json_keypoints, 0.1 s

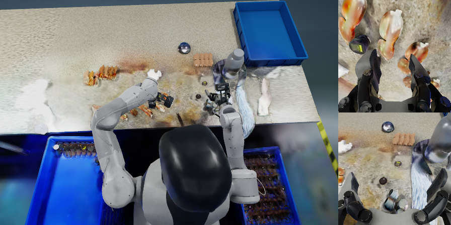R 555 -240 207, 96 15 -24, 15 -99 -3, 126. L 529 129 73, 8 -9 -99, -92 38 -11, 51. Camera -42 47 1202, 41 0 -91, -4 -100 -1
{"right": {"points": [440.5, -257.9, 236.0, 544.7, -167.7, 209.0, 566.1, -312.2, 204.3]}, "left": {"points": [518.9, 139.6, 191.9, 496.0, 143.0, 68.9, 561.5, 115.7, 76.6]}}

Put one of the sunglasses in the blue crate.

{"left": {"points": [539.0, 136.3, 190.2, 516.2, 150.9, 68.5, 574.8, 117.9, 72.2]}}
